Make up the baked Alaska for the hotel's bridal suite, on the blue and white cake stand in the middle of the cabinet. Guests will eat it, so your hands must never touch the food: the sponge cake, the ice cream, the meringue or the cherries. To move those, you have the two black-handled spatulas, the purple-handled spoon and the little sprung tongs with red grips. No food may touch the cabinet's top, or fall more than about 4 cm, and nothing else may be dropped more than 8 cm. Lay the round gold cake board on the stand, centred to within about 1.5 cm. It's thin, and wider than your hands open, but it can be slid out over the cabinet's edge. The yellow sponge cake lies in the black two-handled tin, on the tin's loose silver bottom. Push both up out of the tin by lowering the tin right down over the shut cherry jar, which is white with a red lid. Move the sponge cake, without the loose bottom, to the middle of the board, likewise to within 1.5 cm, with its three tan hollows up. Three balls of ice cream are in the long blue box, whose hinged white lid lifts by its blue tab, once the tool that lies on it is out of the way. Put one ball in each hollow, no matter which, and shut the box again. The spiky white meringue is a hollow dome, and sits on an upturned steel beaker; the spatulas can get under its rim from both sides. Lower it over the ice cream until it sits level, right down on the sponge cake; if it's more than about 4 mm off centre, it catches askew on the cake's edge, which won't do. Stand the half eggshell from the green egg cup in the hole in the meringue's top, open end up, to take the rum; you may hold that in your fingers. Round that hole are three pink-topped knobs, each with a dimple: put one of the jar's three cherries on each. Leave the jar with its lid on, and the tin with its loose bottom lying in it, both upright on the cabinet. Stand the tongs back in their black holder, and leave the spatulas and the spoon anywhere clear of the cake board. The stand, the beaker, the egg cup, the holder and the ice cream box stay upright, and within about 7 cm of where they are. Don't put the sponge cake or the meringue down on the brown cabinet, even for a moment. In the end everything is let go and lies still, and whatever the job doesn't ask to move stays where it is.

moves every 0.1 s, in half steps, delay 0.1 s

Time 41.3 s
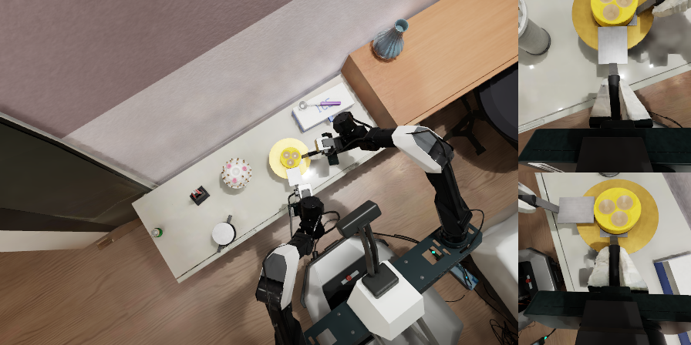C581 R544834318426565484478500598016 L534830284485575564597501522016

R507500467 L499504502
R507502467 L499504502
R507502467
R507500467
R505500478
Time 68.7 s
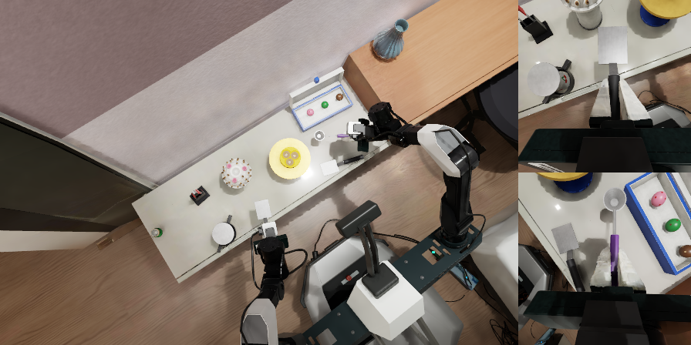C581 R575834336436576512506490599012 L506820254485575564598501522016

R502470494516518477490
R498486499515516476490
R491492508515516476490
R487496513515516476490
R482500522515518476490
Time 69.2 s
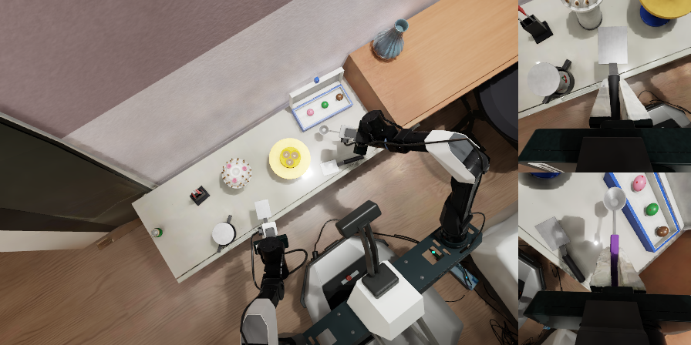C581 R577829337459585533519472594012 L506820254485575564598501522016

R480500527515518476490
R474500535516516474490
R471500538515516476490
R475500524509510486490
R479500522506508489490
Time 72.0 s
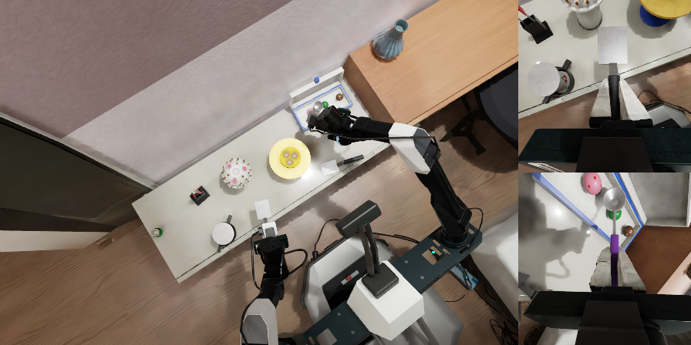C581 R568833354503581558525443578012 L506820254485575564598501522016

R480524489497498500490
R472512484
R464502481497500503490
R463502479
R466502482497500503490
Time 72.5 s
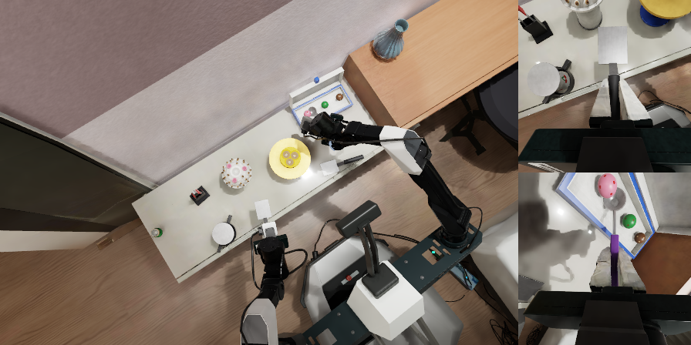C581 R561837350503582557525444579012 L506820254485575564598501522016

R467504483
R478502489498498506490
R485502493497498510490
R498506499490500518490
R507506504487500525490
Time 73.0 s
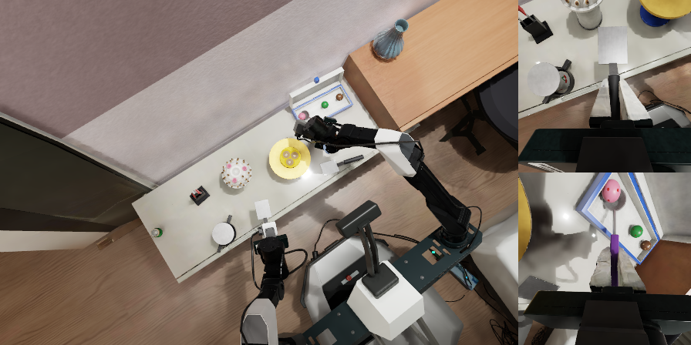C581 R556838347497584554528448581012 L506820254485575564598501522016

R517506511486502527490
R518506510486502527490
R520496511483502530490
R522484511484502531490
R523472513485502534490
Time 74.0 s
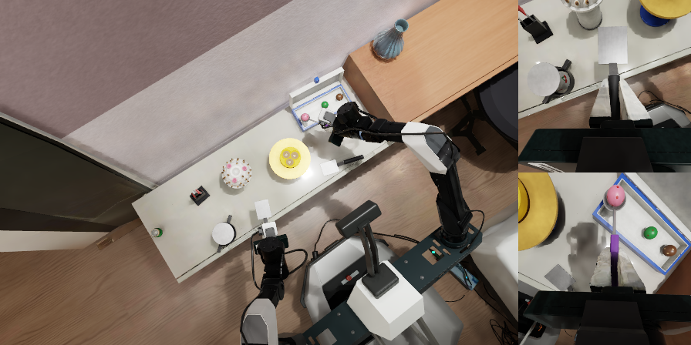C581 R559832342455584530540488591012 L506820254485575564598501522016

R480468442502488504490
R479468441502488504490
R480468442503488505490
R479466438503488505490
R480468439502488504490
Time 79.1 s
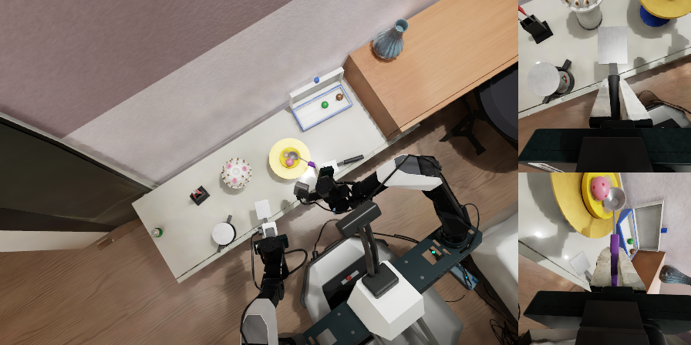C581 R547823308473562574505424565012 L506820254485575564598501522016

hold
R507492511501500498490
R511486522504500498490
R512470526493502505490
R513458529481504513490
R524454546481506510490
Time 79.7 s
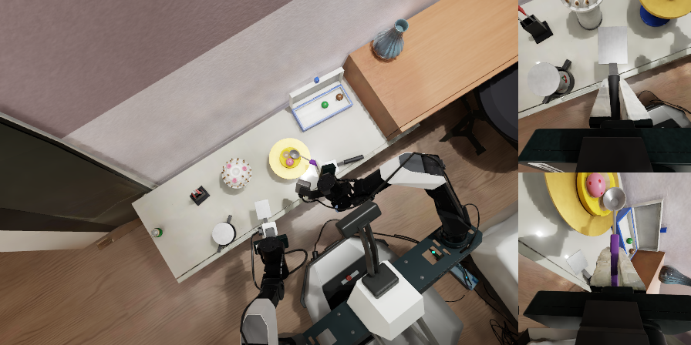C581 R549821310472564571504426568012 L506820254485575564598501522016

R536462563485512506490
R530478551490510500490
R530488551494510498490
R538494557494512498490
R543494564495514496490
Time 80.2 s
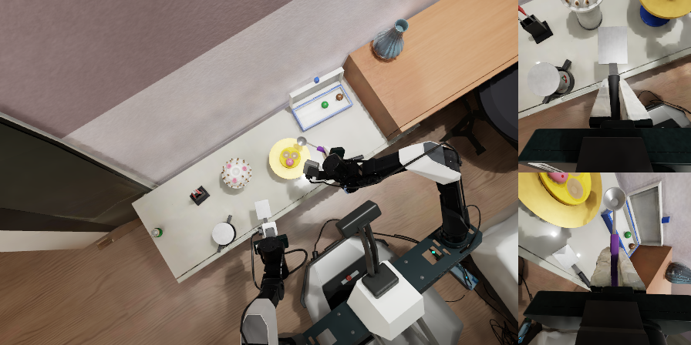C581 R555816321475571566511435575012 L506820254485575564598501522016

R543492567495514496490
R543494567494514495490
R545494565495514496490
R545494565495514496490
R546496567494514495490
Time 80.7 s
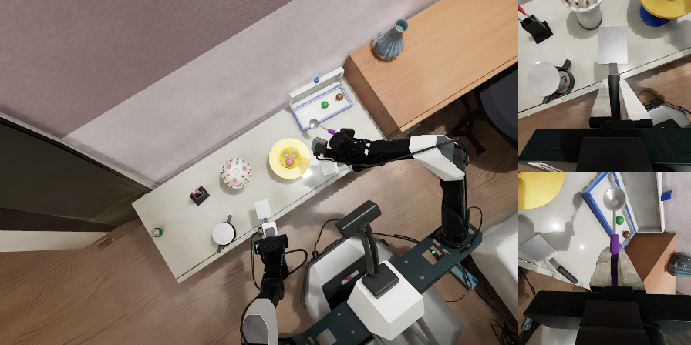C581 R565816336485575564515438577012 L506820254485575564598501522016

R543496564495514496490
R541508563495514496490
R541522560494514495490
R539528556495514493490
R534534546497510495490
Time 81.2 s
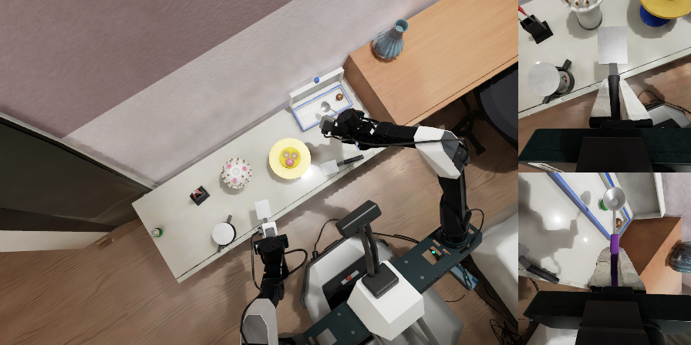C581 R575818350494579561521441578012 L506820254485575564598501522016

R526534537495508496490
R523530529497506497490
R516524524498506499490
R515518520
R511514512498502499490
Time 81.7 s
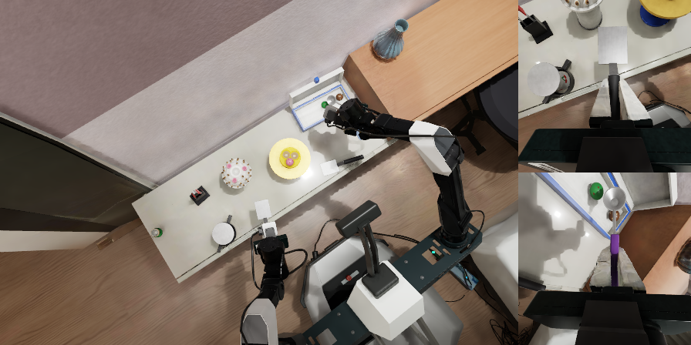C581 R580825358499581559524443579012 L506820254485575564598501522016

R508510509498502499490
R506512508
R508514509498504499490
R508510512
R508510512498502499490
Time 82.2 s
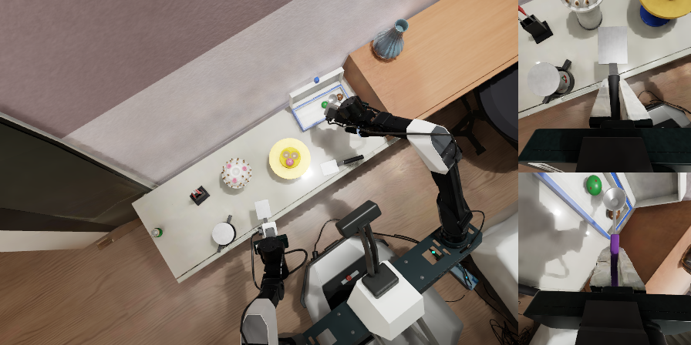C581 R582828360501581558525444579012 L506820254485575564598501522016

R508508509
R505504504
R502502501
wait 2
R498518499500500497490
R494534495501500496490
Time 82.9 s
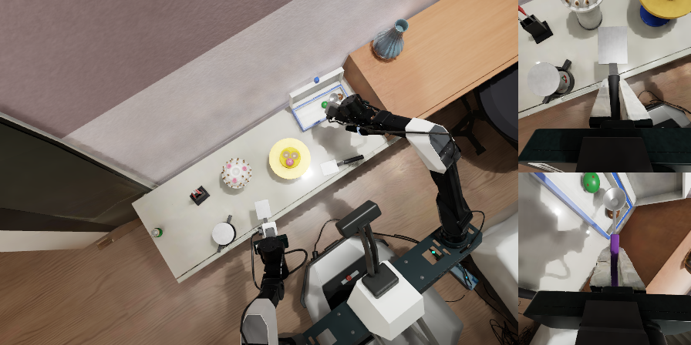C581 R582829361501582558525444579012 L506820254485575564598501522016

R490542490
R490542487
R479524485499500502490
R470510483
R464502481
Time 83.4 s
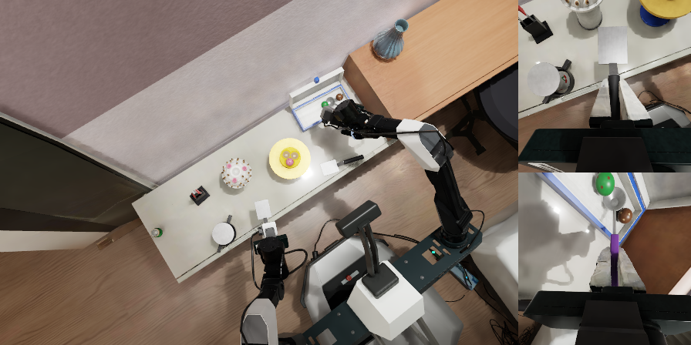C581 R580837360503581558525443579012 L506820254485575564598501522016

R463500479
R464502478
R462502477
R462500477499498502490
R461500478
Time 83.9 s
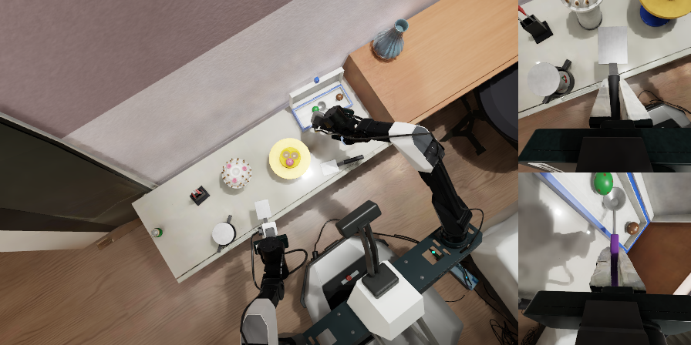C581 R571837355502581558525443579012 L506820254485575564598501522016

R464500478
R464500478
R464500478
R463500479499500502490
R465502479
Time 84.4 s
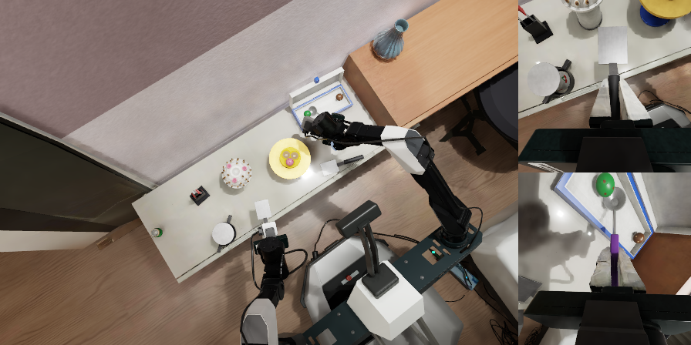C581 R562837350501582558525444579012 L506820254485575564598501522016

R467500480500500503490
R473502483498500506490
R477502487495500506490
R491502495491500514490
R502502501489500522490
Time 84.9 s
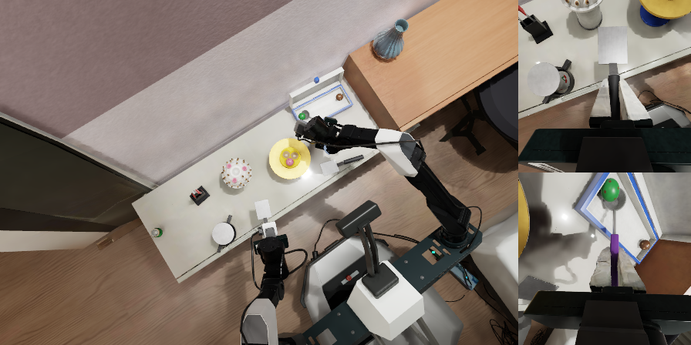C581 R556838347497583556527447580012 L506820254485575564598501522016

R515502507487500525490
R518502510487502525490
R517496511487502528490
R516490508486502530490
R520478511484502531490
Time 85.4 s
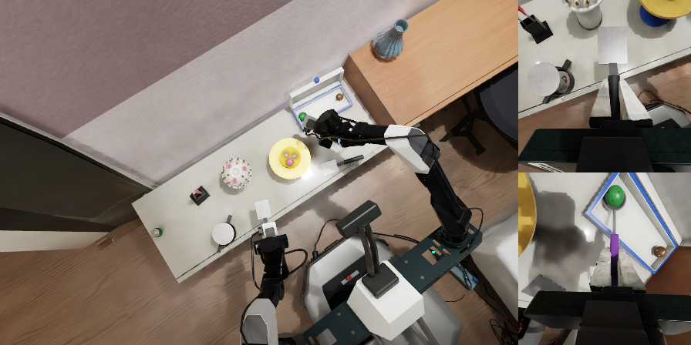C581 R557839347477587544537466587012 L506820254485575564598501522016

R520470514483502533490
R511460499486500530490
R504456483488496527490
R489458457493490518490
R481462445499488507490
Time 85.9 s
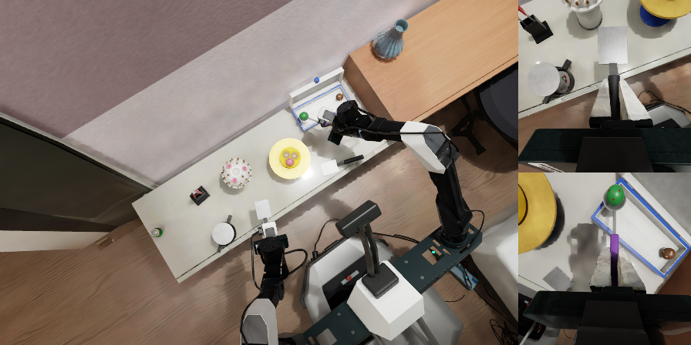C581 R559832345454583531540488591012 L506820254485575564598501522016

R475466443502488504490
R470466442503488503490
R470464439503486503490
R472468443500486503490
R478470448500490503490
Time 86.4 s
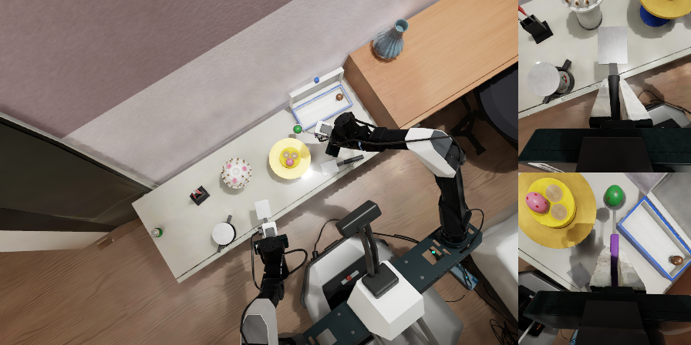C581 R552825331449582527530488595012 L506820254485575564598501522016

R480474455502490501490
R482474459500490503490
R486480467499492502490
R489482475
R491484482502496501490
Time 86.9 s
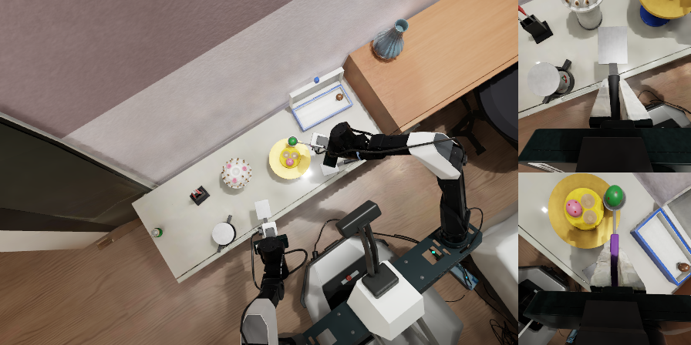C581 R548821322447582524524488596012 L506820254485575564598501522016

R493484484
R494486485
R494486485500496503490
R494488485
R495488488
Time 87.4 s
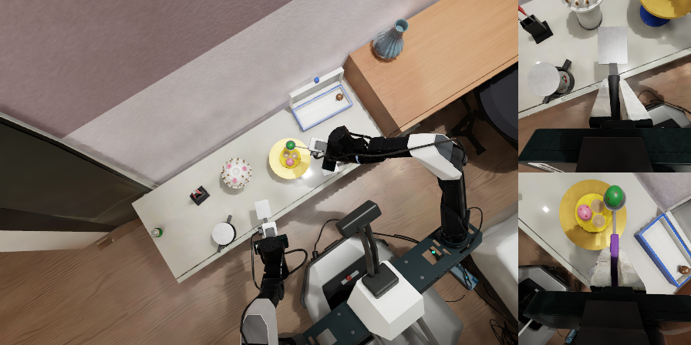C581 R547819320446581523522487597012 L506820254485575564598501522016

R496490492
R499494494
R501496498
R500496500
R500496500
R501496498
R500496500
hold
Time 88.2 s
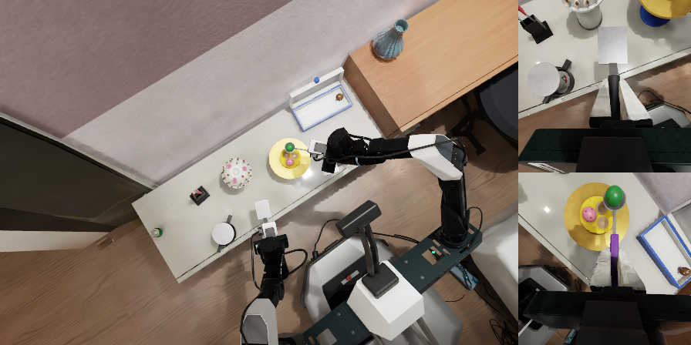C581 R546818318445581523521487597012 L506820254485575564598501522016

hold
hold
R500508497507500495490
R500518497512500492490
R496530492519498490490
R496538489521498487490
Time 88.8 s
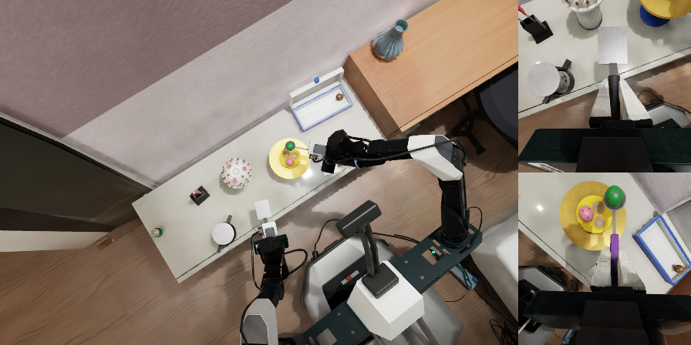C581 R546819319448580529522480595012 L506820254485575564598501522016

R496532486516498490490
R495520488519498490490
R498514490526500488490
R493508486528498485490
R493510484527496483490
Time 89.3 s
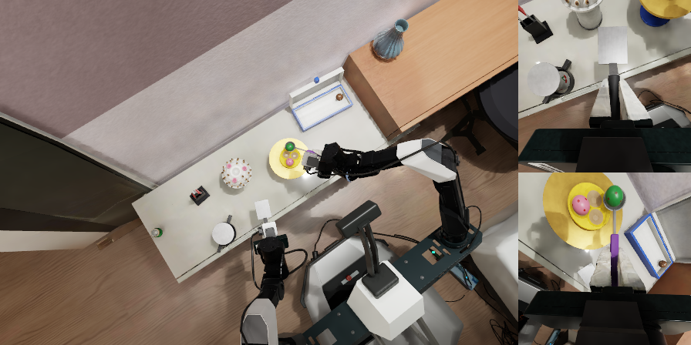C581 R546823318457578546519458589012 L506820254485575564598501522016

R491506485528498485490
R494506485528500485490
R493506484526498485490
R494506485524498486490
R495506488523498488490
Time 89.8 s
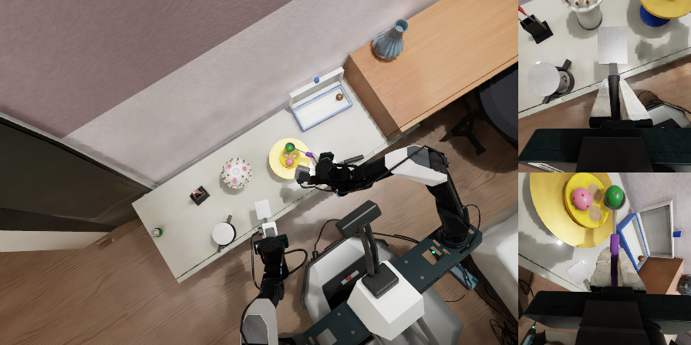C581 R545822316467569565512435575012 L506820254485575564598501522016

R495508488520498488490
R496508489516498490490
R498506490512498492490
R498506493507500495490
R498508493
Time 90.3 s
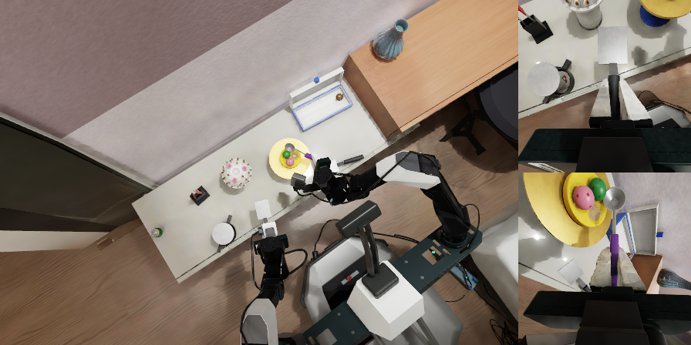C581 R545822315472561575506424564012 L506820254485575564598501522016

R498508496
R498506496
R500506497
R500506497
R500504497
hold
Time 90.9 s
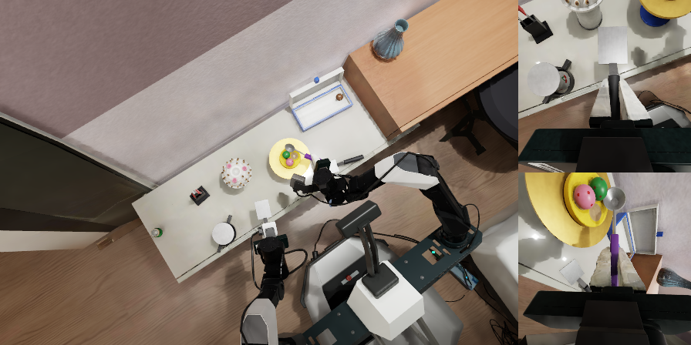C581 R544823314473560575505423564012 L506820254485575564598501522016

hold
hold
R504494511
R511486522
R513468529491502508490
R514452533481504513490
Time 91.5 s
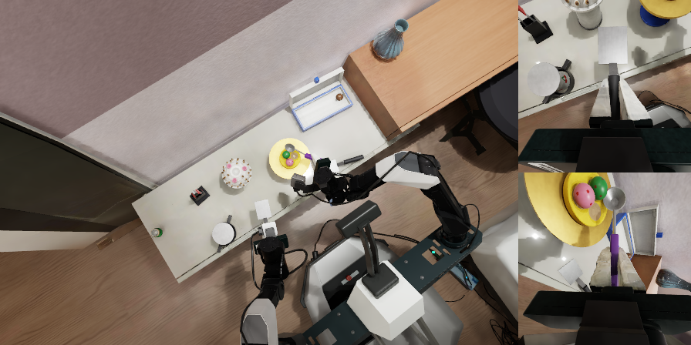C581 R545822315472561574504424565012 L506820254485575564598501522016

R516454537478514518490
R517466540478522521490
R516488534479524519490
R516498531482528519490
R517500532483530517490
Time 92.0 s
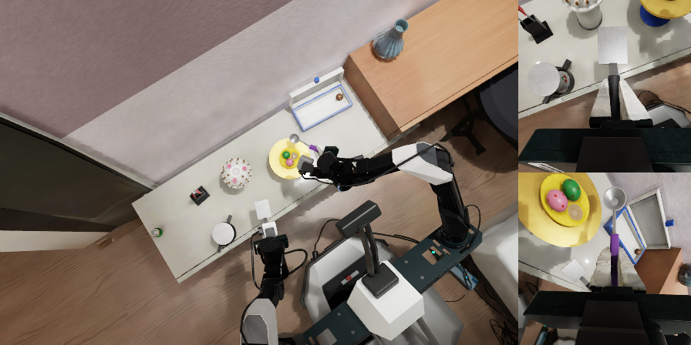C581 R549817322472571565529442576012 L506820254485575564598501522016

R516500531483528517490
R514500533483528517490
R516500531483528517490
R516500531483530517490
R516500531483530517490
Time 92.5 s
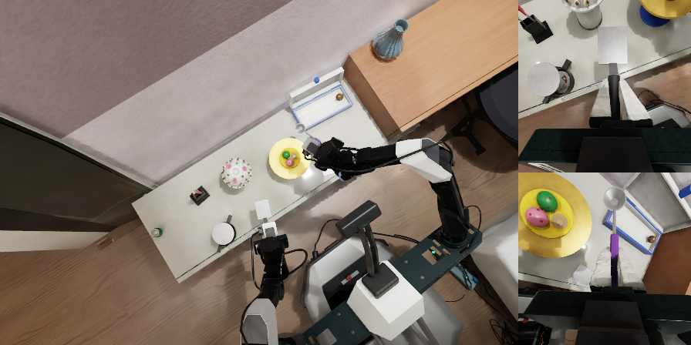C581 R552819327476577559555461574012 L506820254485575564598501522016

R514500533483528517490
R516504531483528517490
R517504530483530517490
R517504530483530517490
R516502531483528517490
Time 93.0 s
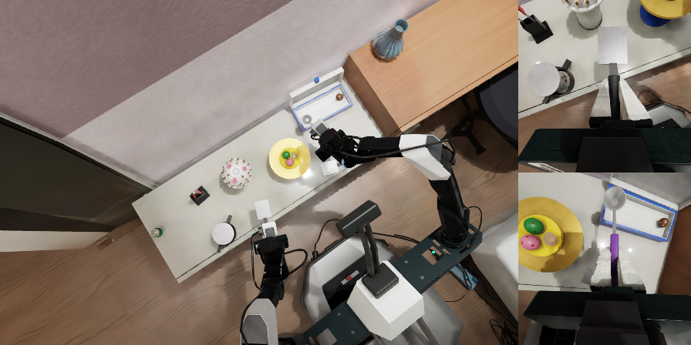C581 R555820333477582552577483562012 L506820254485575564598501522016

R516502531483528517490
R517502530483530517490
R517504530483530517490
R517504530483528517490
R517504530483528517490
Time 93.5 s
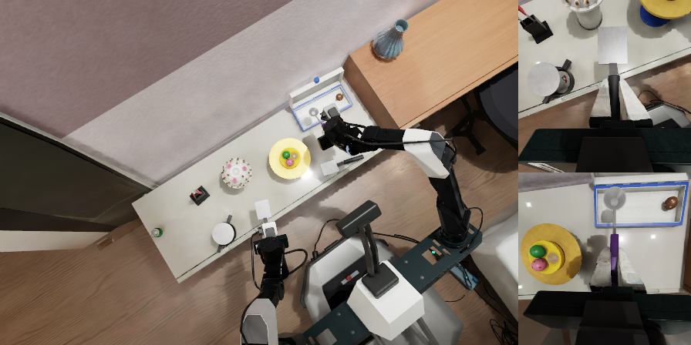C581 R558822339475586544591505542012 L506820254485575564598501522016

R517504530483530517490
R517504530483530517490
R517504530482530516490
R517506530482530516490
R517506530484528516490
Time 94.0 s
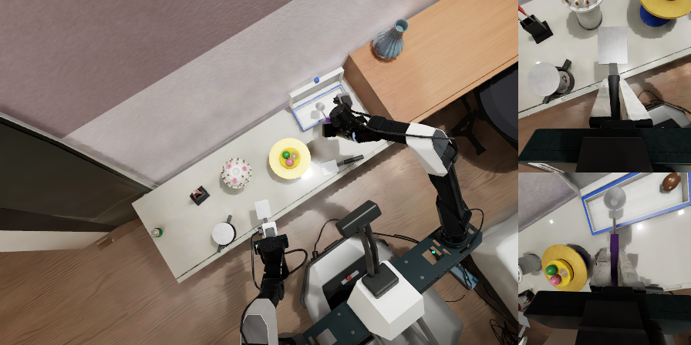C581 R560824344471589537596524518012 L506820254485575564598501522016

R520506529484528516490
R517506530482530516490
R517504530483530517490
R517504530484528516490
R517504527486526514490
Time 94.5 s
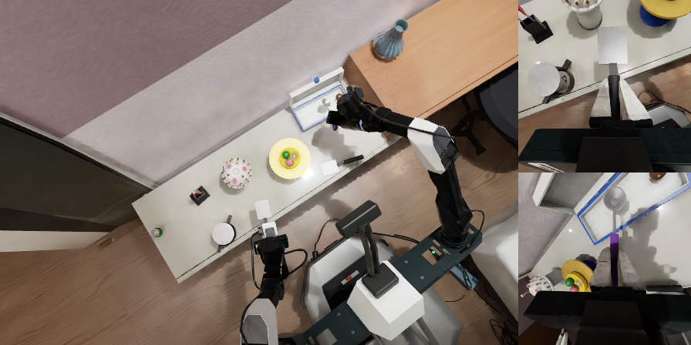C581 R563825349466589530592539489012 L506820254485575564598501522016

R513504521490518510490
R510502519492514509490
R509500518491516511490
R510502519491518511490
R509502515495514506490
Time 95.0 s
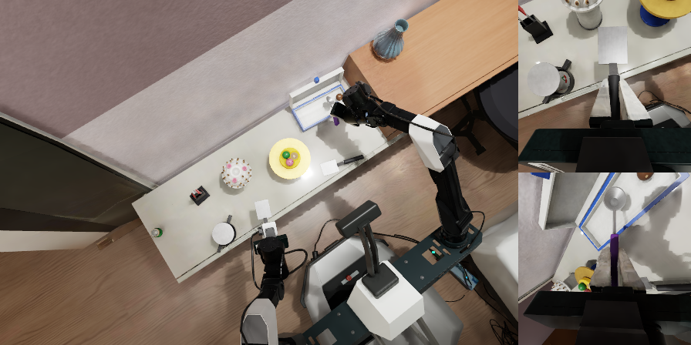C581 R566826353461588526584545472012 L506820254485575564598501522016

R507502514495512506490
R505502512492512506490
R507502511495508503490
R505500507
R503498503
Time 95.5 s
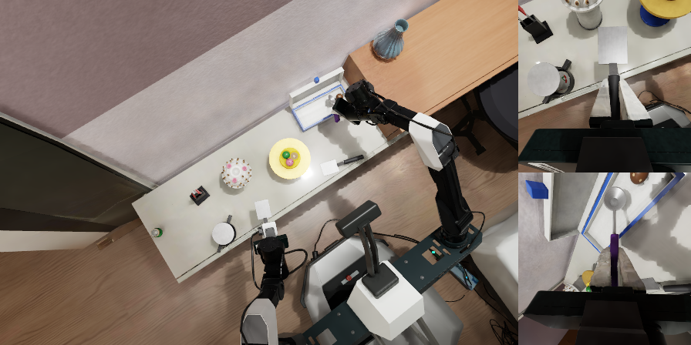C581 R566827355460588525580548463012 L506820254485575564598501522016

R503496503
R503496503
R500498503
R502498501
hold
hold
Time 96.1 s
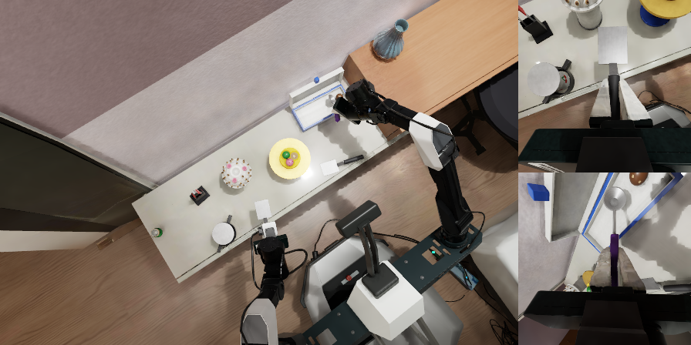C581 R567827356460588526579548462012 L506820254485575564598501522016

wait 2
R503518503
R509536505500500503490
R513542506
R516544506
R520528511504500495490
R527516514505500494490
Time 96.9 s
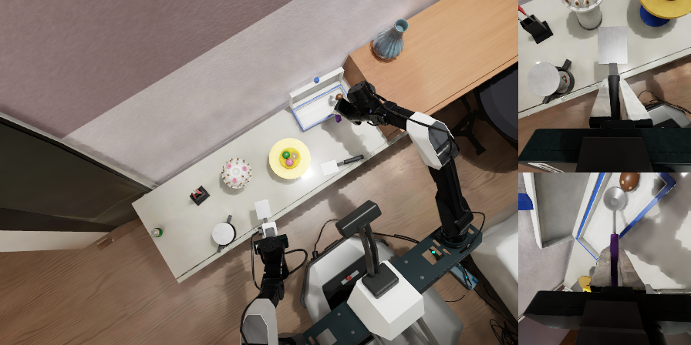C581 R570834357459587526579548462012 L506820254485575564598501522016

R525506513505500491490
R521502512505502491490
R505506504510500485490
R494510498513498477490
R480512489513496475490
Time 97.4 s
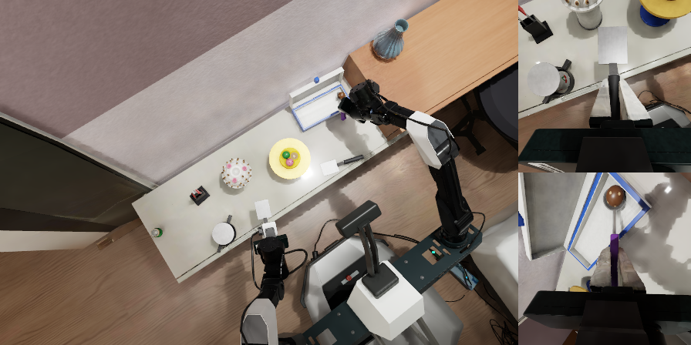C581 R574836360469589532583542463012 L506820254485575564598501522016

R482514488513498472490
R479506488514498470490
R476496488517496470490
R473488486518496468490
R473484483517496467490
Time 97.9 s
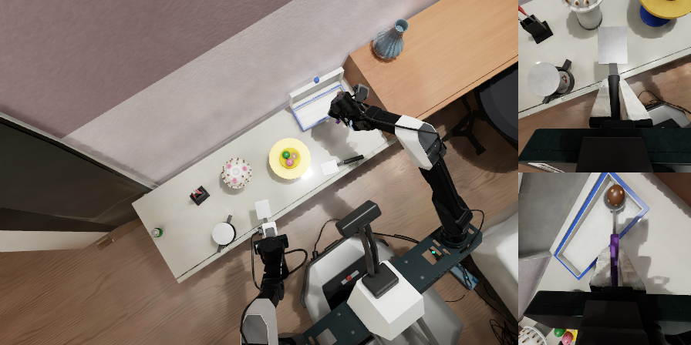C581 R572836358493589545592523468012 L506820254485575564598501522016

R469480475516486474490
R468480466515476479490
R474480456511468486490
R477480452508462494490
R484478453505462497490
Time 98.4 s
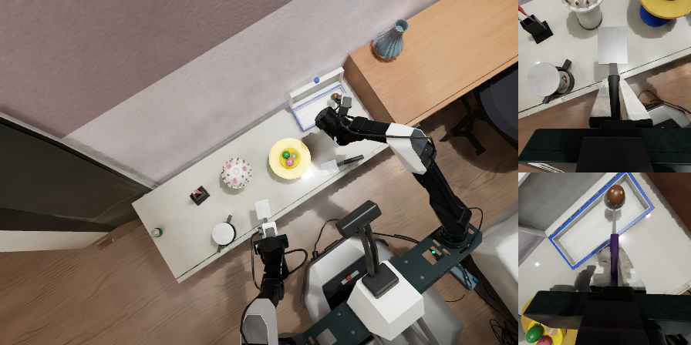C581 R566833351502583556599506488012 L506820254485575564598501522016

R486478454505462497490
R483480452505462497490
R483482452505462497490
R481482453505462497490
R483480452505462497490
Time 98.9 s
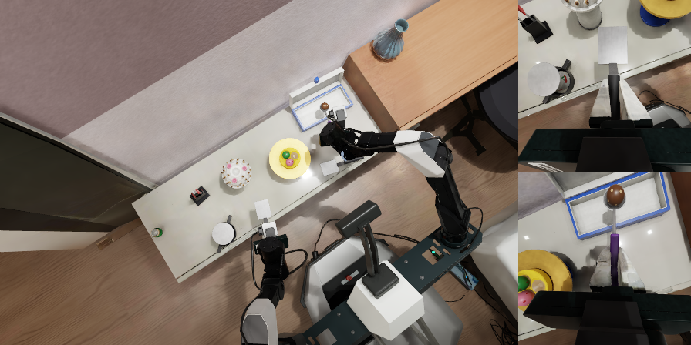C581 R562828340485581557597500526012 L506820254485575564598501522016

R483480452505462497490
R483480452504462498490
R481480453504462498490
R481480453507462498490
R481480453507462498490
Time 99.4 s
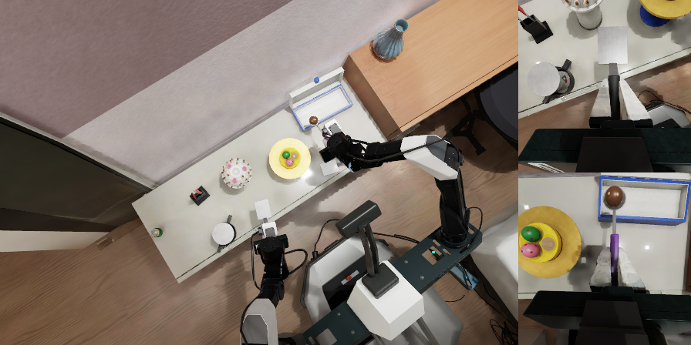C581 R557824329469579553582494557012 L506820254485575564598501522016

R484482453505462497490
R484480453505464497490
R485482459504468498490
R489486470503476500490
R491488477503480500490
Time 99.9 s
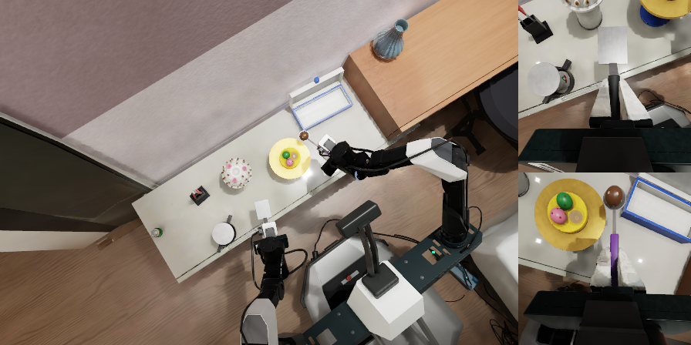C581 R554822319458579545562489578012 L506820254485575564598501522016

R491488477503482500490
R491488480503484500490
R491490482503486500490
R493492486502488501490
R494492485500488500490
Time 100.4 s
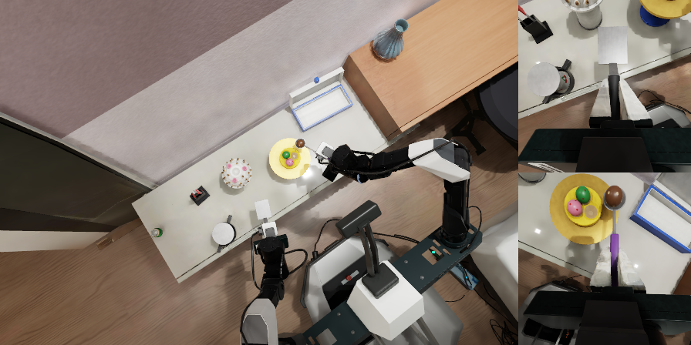C581 R553820315454579541552487584012 L506820254485575564598501522016

R494492485503488500490
R494492485503488500490
R496494489500494500490
R498494496
R498496499
